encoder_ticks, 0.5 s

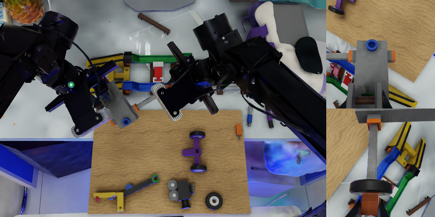R joints 30 94 82 -47 -24 -98, 324 -40 167, 17 55 -81, 68 53 50, 14. L joints -24 96 93 -75 24 135, 290 106 179, -3 -47 -88, -34 84 -43, 22. Camera -5 -2 855, 37 -2 -93, -4 -100 1
2387,3122,2976,1511,1777,936,14,1773,3142,3101,1193,2325,3585,22

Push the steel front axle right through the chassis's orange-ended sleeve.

2412,3126,2964,1536,1790,958,0,1772,3142,3101,1192,2324,3585,0
